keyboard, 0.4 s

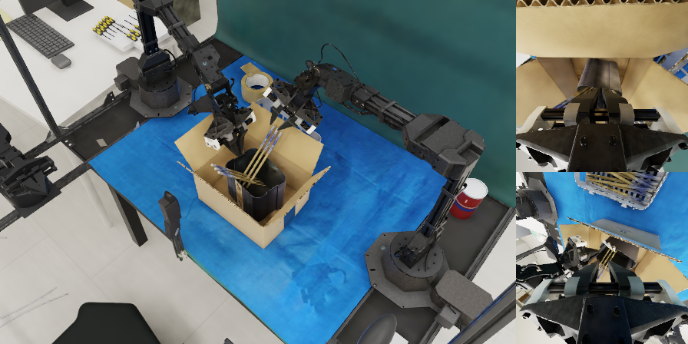R 48 827 800, -45 88 12, 76 46 -46, 15. L -57 931 793, 21 94 -25, 65 5 75, 0. Camera 1074, 0 79 61, 100 0 0

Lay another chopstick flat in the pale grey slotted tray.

R> a46 f14 s61 k11 e23 j6
